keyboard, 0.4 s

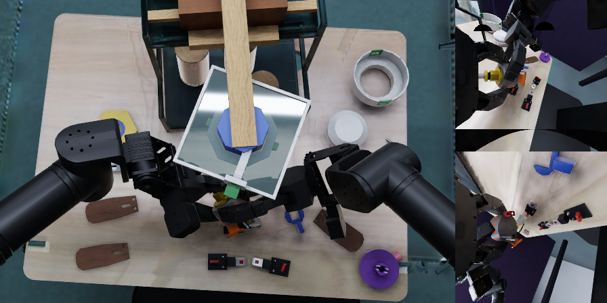R -4 1110 118, -91 38 -18, -22 -80 -56, 72. L 8 1112 118, 63 76 -14, -73 52 -44, 72. Camera 1206, 0 98 20, 100 0 0

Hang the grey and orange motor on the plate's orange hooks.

R> f1 x14 L> x2
